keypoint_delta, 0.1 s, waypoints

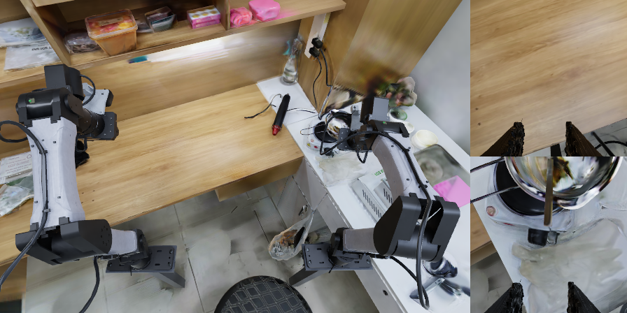R 370 685 494, 6 86 50, 99 1 -13, 31. L -344 551 434, -1 89 46, 100 0 2, 29. Camera 857, 0 84 54, 100 0 0

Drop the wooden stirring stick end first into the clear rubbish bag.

R503515526513488519504487517 L502500500501500500492499499
